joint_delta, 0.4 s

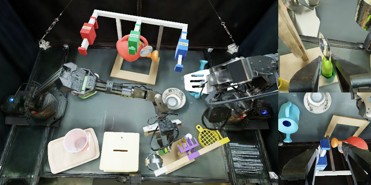R joints 24 -13 -7 -22 110 -77, -35 -188 349, 34 11 -93, -10 99 8, 34. L joints -2 46 -31 -63 66 96, -208 -123 118, -84 -21 -50, -23 97 -2, 14. Camera -317 -1 840, 45 -1 -89, 2 -100 2

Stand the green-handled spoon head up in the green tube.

R500500500500500500502 L501509516493489515486
